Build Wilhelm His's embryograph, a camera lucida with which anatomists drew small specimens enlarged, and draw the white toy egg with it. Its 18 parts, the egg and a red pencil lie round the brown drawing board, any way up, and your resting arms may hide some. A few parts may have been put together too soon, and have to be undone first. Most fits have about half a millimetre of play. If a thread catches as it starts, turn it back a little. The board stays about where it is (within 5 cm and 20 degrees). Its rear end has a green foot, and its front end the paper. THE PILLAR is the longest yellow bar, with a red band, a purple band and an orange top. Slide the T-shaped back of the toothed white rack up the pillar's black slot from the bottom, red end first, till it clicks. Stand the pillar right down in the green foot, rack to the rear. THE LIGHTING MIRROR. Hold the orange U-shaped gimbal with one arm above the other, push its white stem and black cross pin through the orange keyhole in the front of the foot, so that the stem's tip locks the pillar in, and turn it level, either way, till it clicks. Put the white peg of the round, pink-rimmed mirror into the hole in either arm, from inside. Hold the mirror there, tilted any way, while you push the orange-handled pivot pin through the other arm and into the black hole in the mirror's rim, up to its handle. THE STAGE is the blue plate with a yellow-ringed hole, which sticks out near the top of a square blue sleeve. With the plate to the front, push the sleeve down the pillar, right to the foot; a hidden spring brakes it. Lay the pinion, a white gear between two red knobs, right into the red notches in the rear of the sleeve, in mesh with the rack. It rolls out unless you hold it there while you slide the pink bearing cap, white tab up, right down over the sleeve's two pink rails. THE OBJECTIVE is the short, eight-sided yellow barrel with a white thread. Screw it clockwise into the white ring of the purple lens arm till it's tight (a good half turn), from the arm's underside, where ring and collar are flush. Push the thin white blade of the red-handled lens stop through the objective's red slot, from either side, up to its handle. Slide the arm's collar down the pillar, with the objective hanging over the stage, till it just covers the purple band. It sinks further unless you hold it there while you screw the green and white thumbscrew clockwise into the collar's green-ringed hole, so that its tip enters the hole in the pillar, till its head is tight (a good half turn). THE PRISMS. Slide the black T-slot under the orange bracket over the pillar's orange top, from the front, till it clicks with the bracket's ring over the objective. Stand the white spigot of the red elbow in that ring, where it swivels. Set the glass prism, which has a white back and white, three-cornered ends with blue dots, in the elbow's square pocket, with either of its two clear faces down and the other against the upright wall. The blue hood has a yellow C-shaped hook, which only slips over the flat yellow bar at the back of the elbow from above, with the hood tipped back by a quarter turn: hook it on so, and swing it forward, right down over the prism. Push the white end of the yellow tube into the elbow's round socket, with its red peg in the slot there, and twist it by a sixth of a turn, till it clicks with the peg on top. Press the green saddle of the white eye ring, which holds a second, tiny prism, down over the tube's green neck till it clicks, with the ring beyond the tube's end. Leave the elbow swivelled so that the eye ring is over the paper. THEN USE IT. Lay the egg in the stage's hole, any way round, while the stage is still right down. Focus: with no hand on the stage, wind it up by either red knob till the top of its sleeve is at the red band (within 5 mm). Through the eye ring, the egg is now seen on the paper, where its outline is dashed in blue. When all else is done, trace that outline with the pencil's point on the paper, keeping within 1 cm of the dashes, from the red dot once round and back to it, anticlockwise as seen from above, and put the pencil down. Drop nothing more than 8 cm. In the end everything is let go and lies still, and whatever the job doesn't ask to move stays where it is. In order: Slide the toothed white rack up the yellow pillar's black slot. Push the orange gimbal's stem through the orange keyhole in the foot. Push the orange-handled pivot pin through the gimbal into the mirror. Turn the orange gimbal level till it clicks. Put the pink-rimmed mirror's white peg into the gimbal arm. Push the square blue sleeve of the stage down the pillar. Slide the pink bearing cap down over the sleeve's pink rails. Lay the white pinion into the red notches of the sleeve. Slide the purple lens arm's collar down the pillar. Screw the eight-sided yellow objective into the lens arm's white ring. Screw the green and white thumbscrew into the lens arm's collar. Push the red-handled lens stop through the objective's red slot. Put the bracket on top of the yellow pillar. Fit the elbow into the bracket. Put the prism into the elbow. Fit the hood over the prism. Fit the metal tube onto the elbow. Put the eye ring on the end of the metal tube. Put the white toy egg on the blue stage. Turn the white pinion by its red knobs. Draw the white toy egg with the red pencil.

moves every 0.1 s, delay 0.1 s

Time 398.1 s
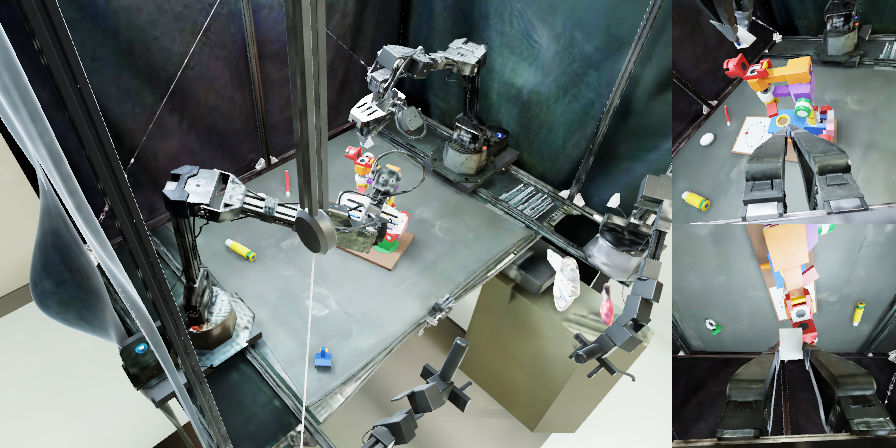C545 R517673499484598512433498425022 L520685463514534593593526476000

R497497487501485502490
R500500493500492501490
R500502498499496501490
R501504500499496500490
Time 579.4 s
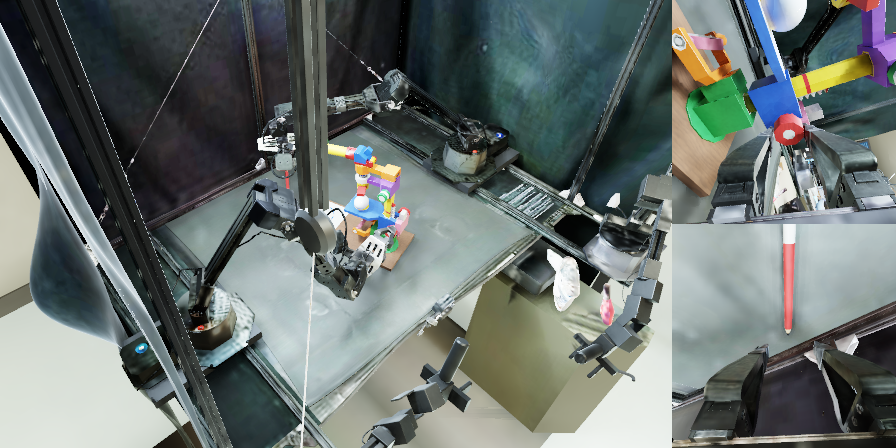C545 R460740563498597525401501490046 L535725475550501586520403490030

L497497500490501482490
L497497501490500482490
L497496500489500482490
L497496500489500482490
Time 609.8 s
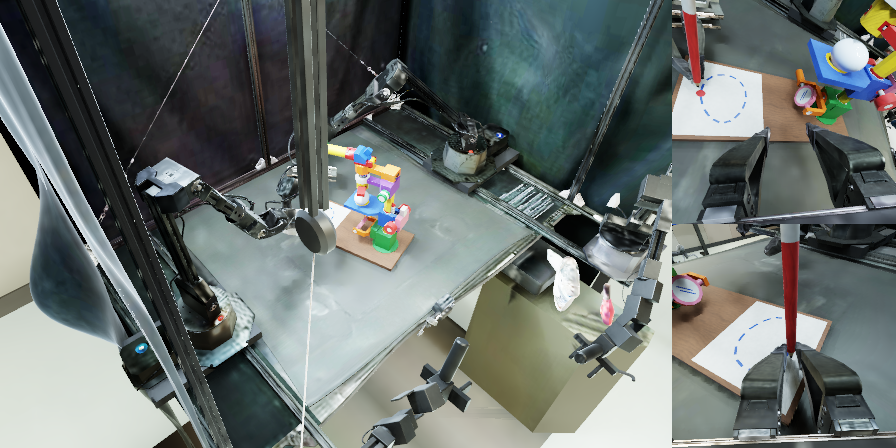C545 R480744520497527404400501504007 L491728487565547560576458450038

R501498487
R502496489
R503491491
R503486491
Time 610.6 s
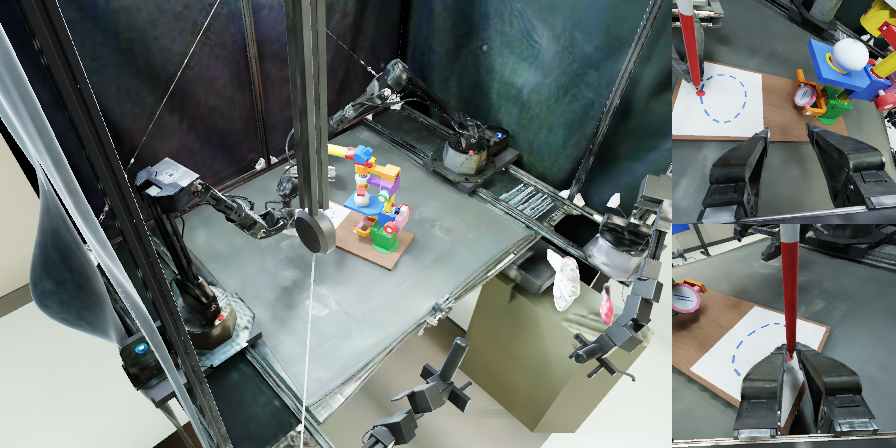C545 R479742518497528404400503504007 L491728487565547560576458450038

R503485493
R503486493
R504487493
R503486493
R503489494
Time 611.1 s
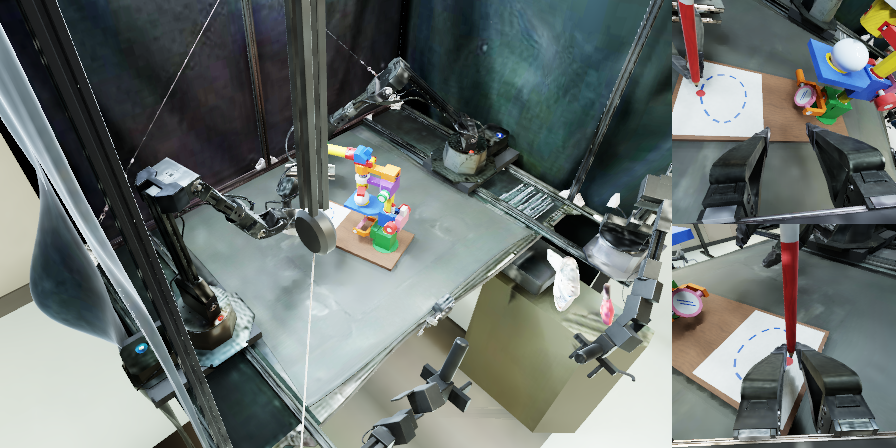C545 R480740518497528404400502503007 L491728487565547560576458450038

R502494497
R500497499
hold
hold
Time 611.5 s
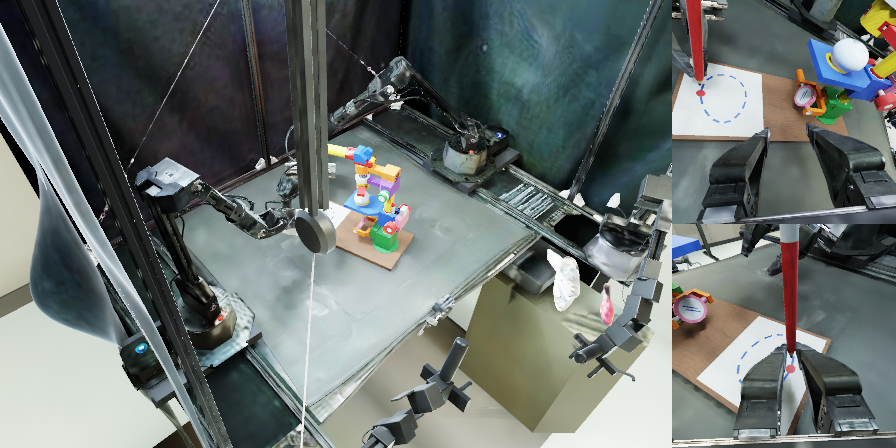C545 R480738516498527404400501502007 L491728487565547560576458450038

hold
R500498499508501502494
R500497499516500503494
R501496499522500504494
R502497502523500505494
R502497505524500506494
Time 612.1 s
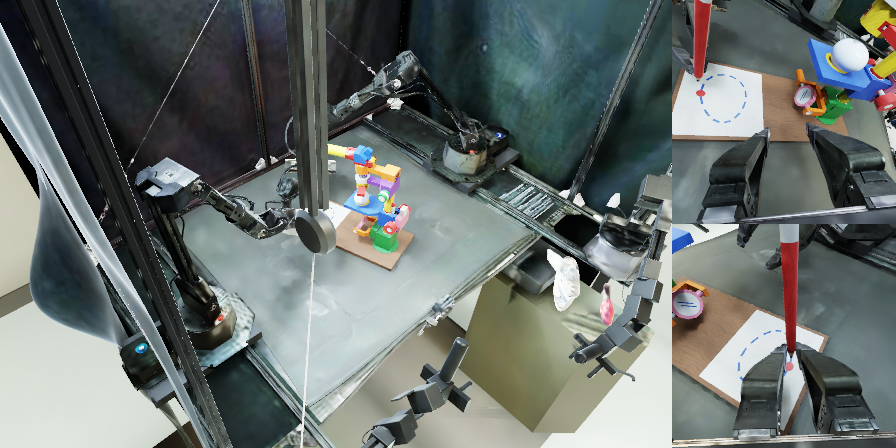C545 R480736516497544410400498503007 L491728487565546560576458450038

R502496509524501506494
R504495513523501506494
R506495516523501506494
R509496519523501505494
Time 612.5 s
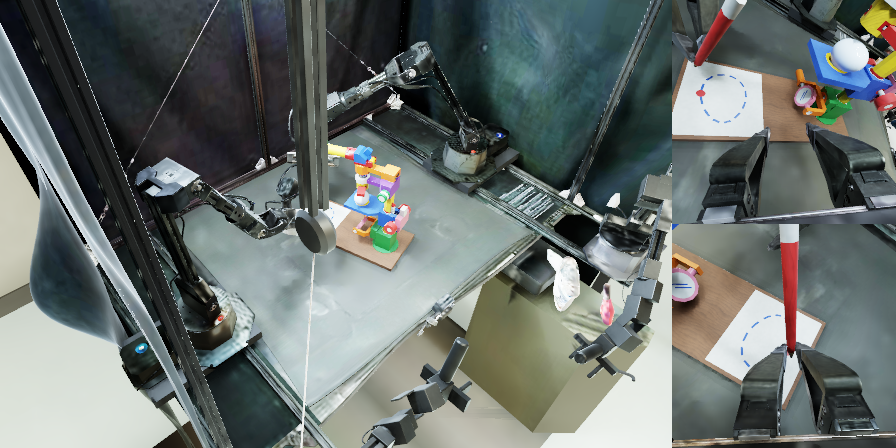C545 R482734519492567426400491502007 L491728487565547560576458450038

R511496522523502505494
R515499525524501503494
R518502528524501502494
R523506531523501500494
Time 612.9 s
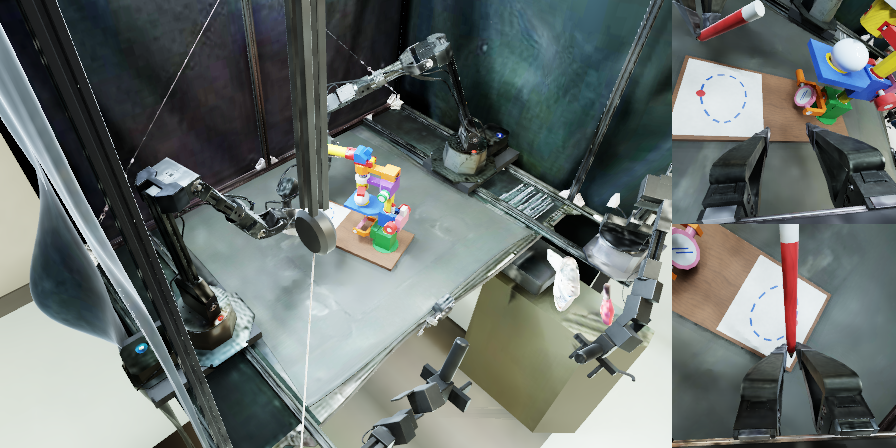C545 R487731527488585448401487501007 L491728487565546560576458450038

R526509532522500498494
R518509525516500498494
R519510524515500497494
R523513527516500495494
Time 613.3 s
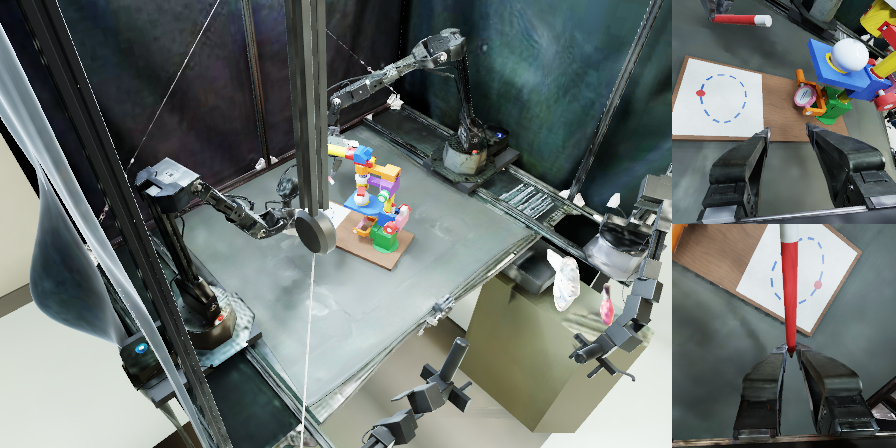C545 R495732536490594469401489500007 L491728487565546560576458450038

R522512526515500495494
R523511527516500496494
R525511530517501496494
R523510527515500496494
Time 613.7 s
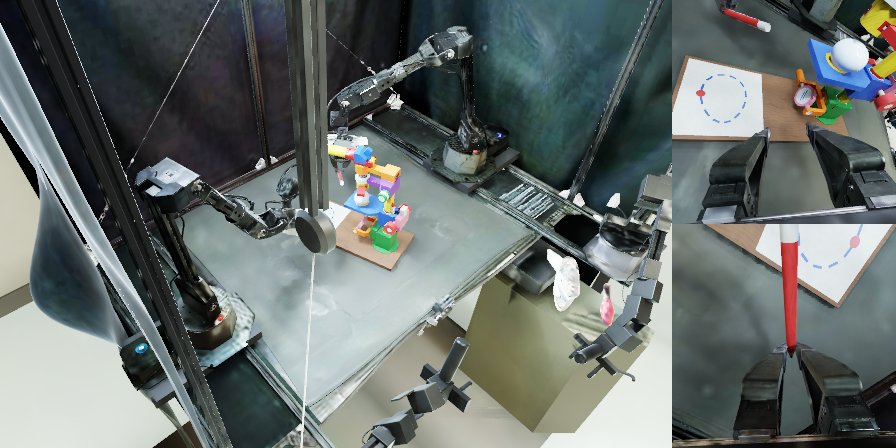C545 R503735545495599486400495501007 L491728487565546560576458450038

R522509530516500496494
R522508534518500497494
R518508528516499498494
R516514528516499498494
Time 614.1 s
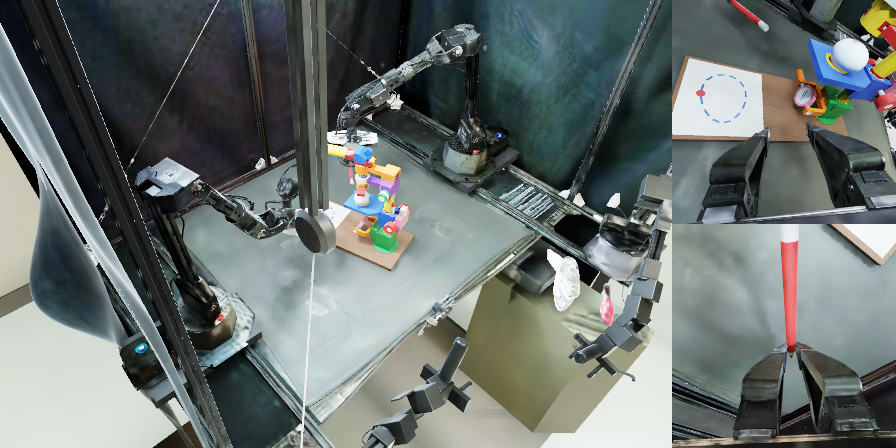C545 R512736555498600505400498502007 L491728487565546560576458450038

R515518529516499499494
R513519527515499499494
R508522518509498499494
R504523509505498499494
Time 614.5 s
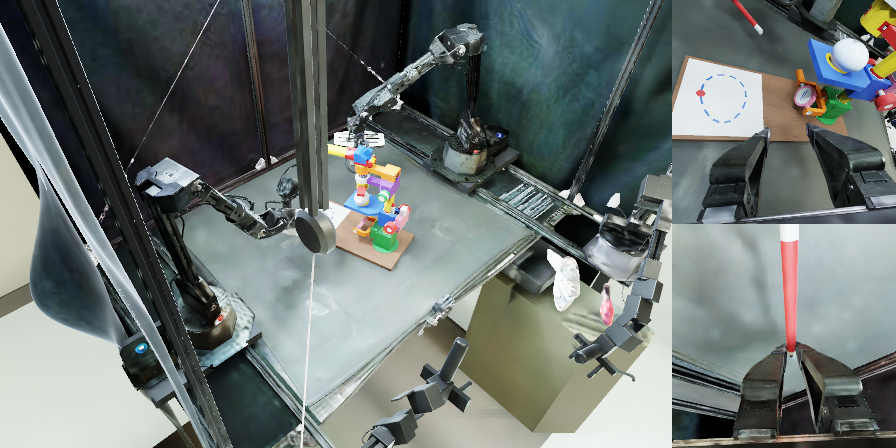C545 R517740564499598522400498504007 L491728487565546560576458450038

R503525506503498498494
R502524504503498498494
R501521503502498498494
R502519503502498498494
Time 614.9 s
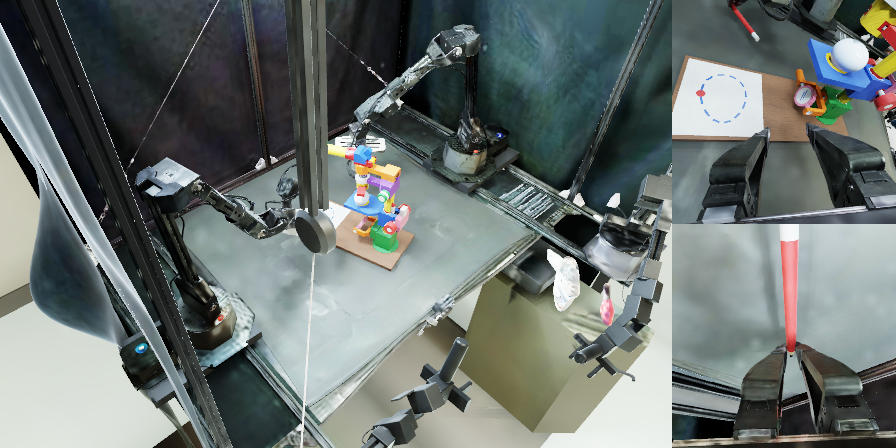C545 R518744566498597524400498503007 L491728487565546560576458450038

R502516503502498498494
R502515503501499497494
R503515502501499497494
R503516503502499497494
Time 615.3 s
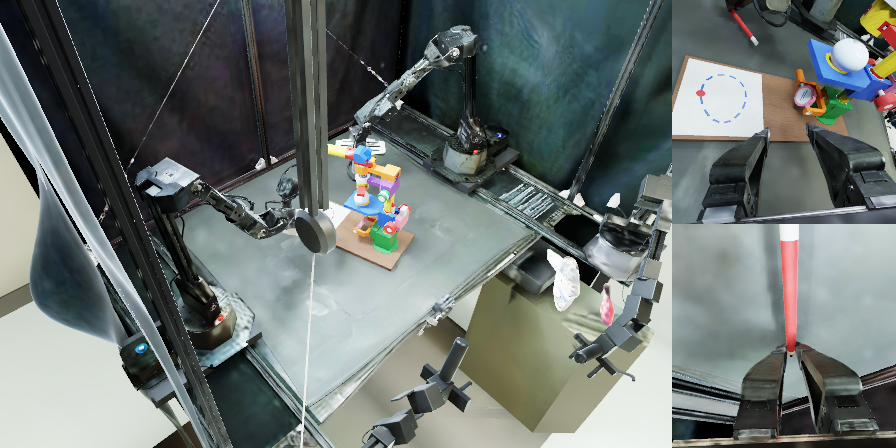C545 R518747566499597525400498503007 L491728487565546560576458450038

R502516503502499497494
R503514503501498497494
R502511502501498498494
R502510502501498498494
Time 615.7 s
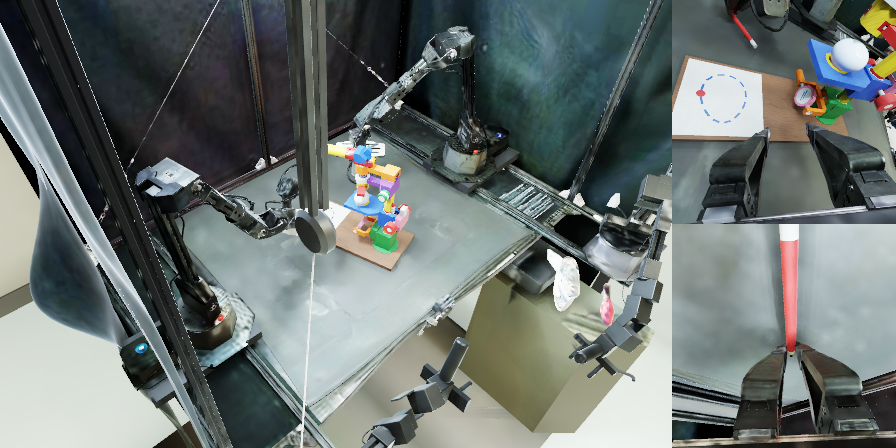C545 R518749566499597525400498504007 L491728487565546560576458450038

R502509502501498498494
R502509503501498497494
R502509502501499498494
R501507502
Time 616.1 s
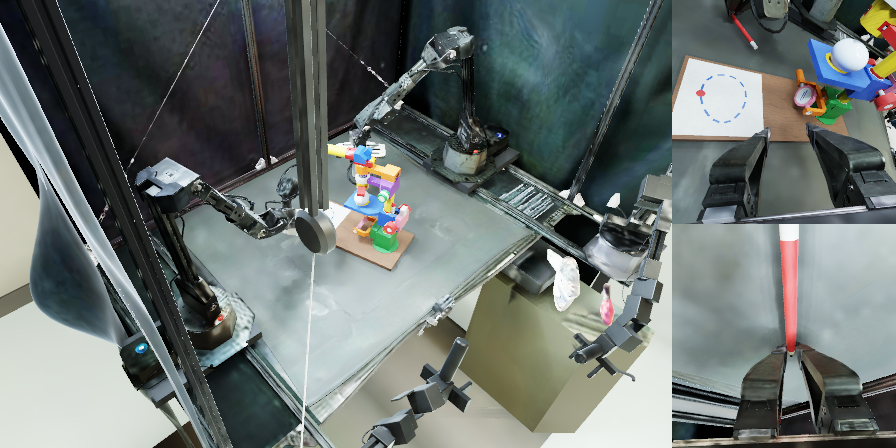C545 R519750566500597525400499503007 L491728487565546560576458450038

R500504501
R500502501
hold
hold
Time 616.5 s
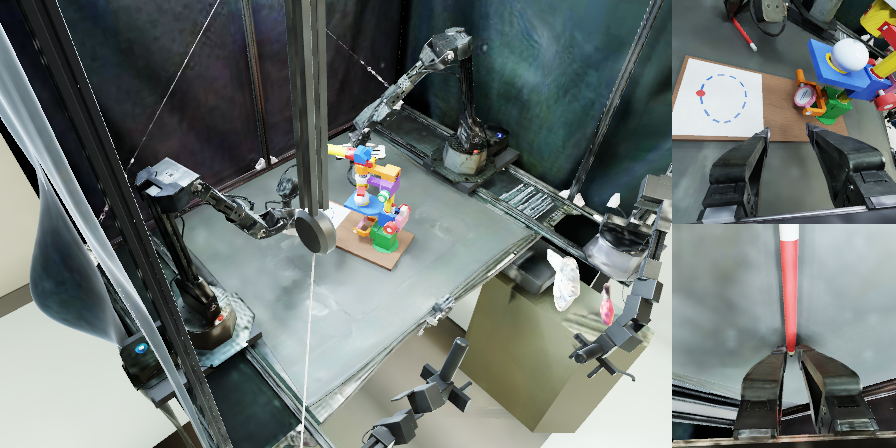C545 R519751567501597526400500502007 L491728487565546560576458450038

hold
R500500499500500500514
R500499499500500500513
R501499499500500500509
R502499499
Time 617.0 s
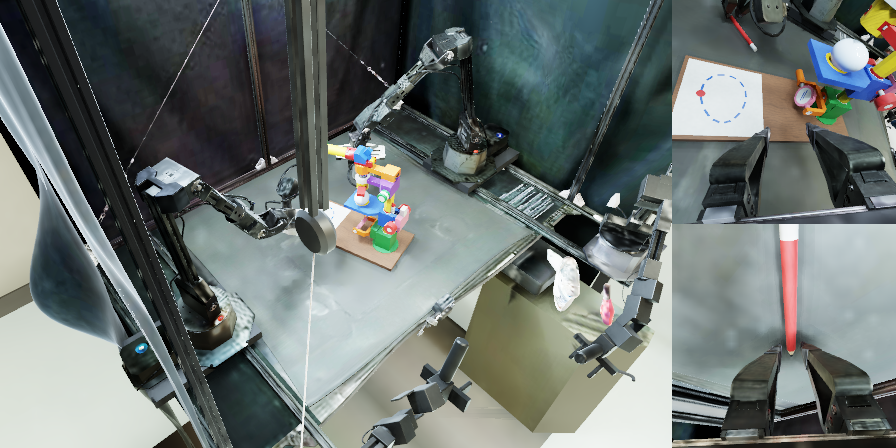C545 R519751567501597526400500502018 L491728487565546560576458450038

R503485495501500499500
R504471492
R500459490500500500500
R497455490
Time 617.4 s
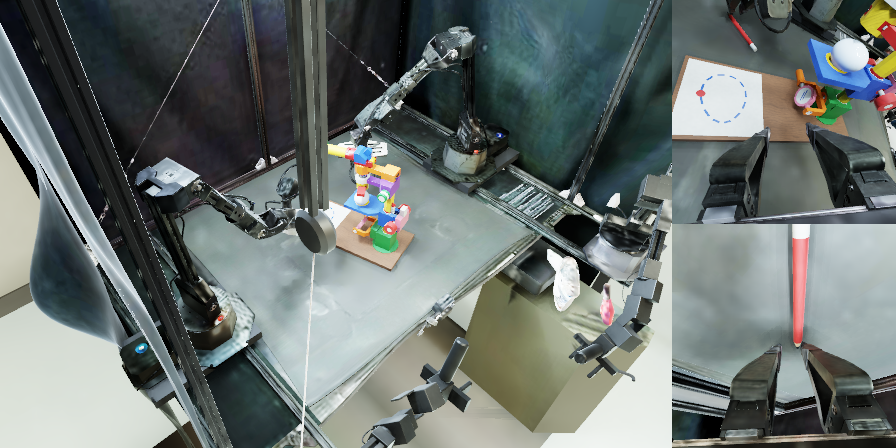C545 R521747566503596527400503503018 L491728487565546560576458450038

R495455494
R494454495
R493454496498499503500
R492454496498499504500
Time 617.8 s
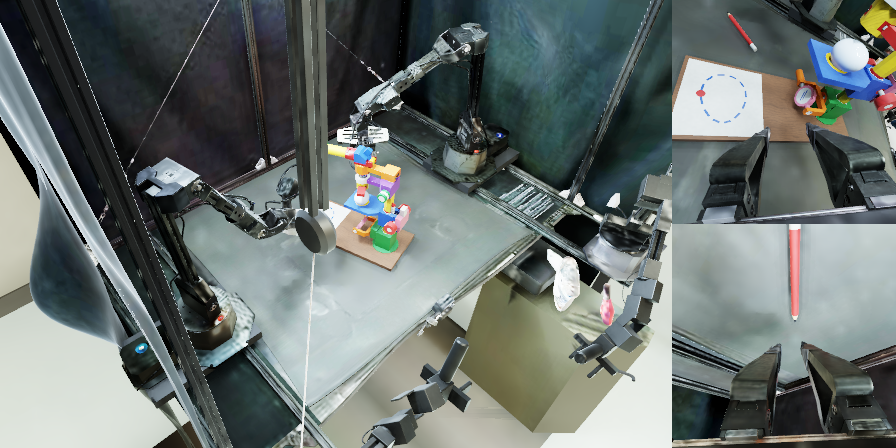C545 R521733565504596527400503503018 L491728487565546560576458450038

R493468497498500504500
R495482498499500503500
R495491497
R495493498
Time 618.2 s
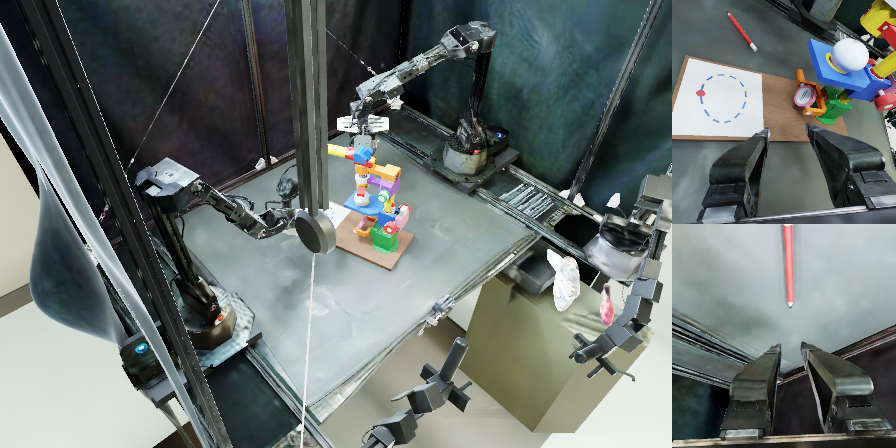C545 R520724564502596526400501503018 L491728487565546560576458450038

R495494498
R496494498
R496495498
R498497499
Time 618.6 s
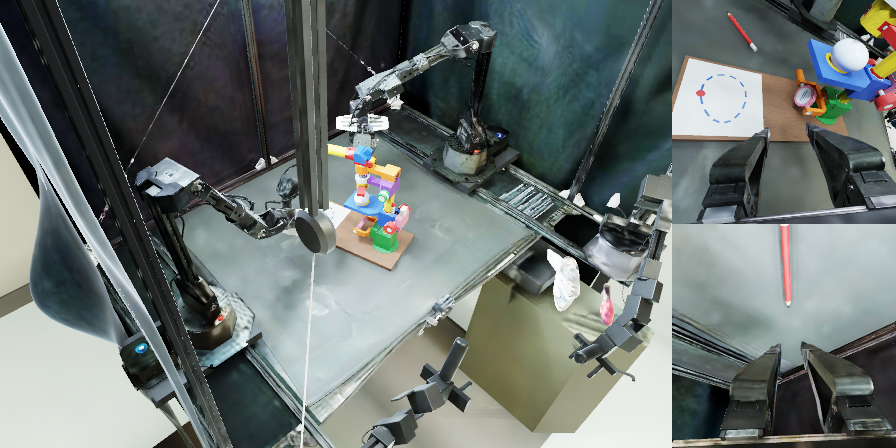C545 R519723564501597526400500503018 L491728487565546560576458450038

R499498499
hold
hold
hold
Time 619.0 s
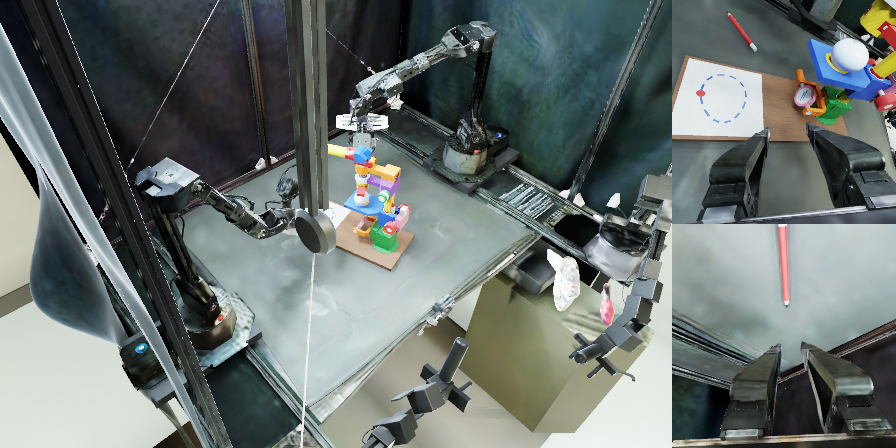C545 R519723564500597526400500503018 L491728487565546560576458450038

hold
hold
hold
hold
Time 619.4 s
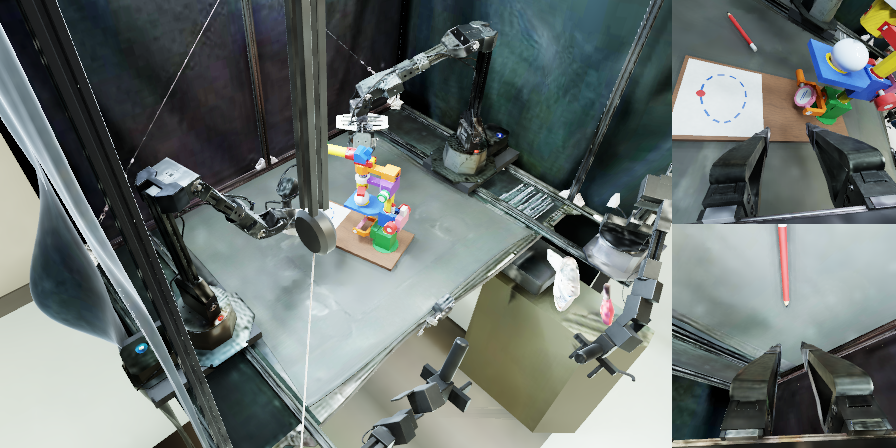C545 R519723564500597526400500503018 L491728487565546560576458450038

hold
hold
hold
hold
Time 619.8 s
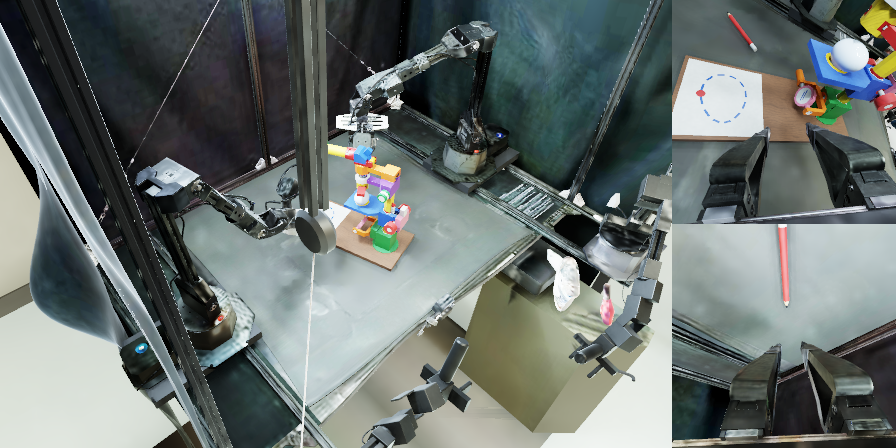C545 R519723564500597526400500503018 L491728487565546560576458450038

hold
hold
hold
hold
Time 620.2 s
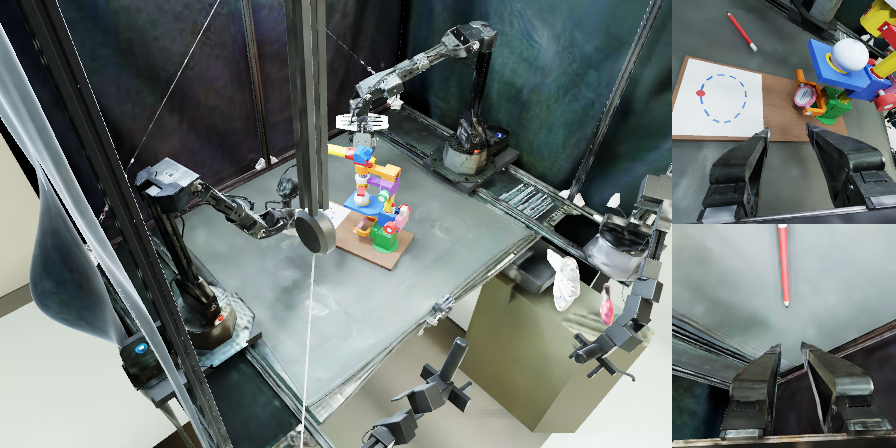C545 R519723564500597526400500503018 L491728487565546560576458450038

done
